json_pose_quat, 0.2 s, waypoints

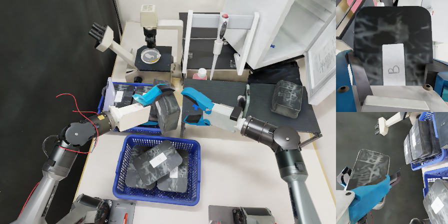R 281 -23 376, 50 84 -23, -14 -18 -97, 108. L 296 45 359, 66 -69 -29, 28 -14 95, 121. Camera -81 7 915, 53 3 -85, 6 -100 0
{"right": {"position": [0.281, -0.023, 0.376], "rotation": [0.602, -0.752, 0.219, -0.157], "gripper": 0.108}, "left": {"position": [0.296, 0.045, 0.359], "rotation": [0.563, 0.730, 0.339, 0.192], "gripper": 0.121}}

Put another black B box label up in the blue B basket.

{"right": {"position": [0.245, -0.016, 0.379], "rotation": [0.466, -0.820, -0.041, -0.331], "gripper": 0.110}, "left": {"position": [0.304, 0.057, 0.353], "rotation": [0.393, 0.836, 0.077, 0.376], "gripper": 0.101}}
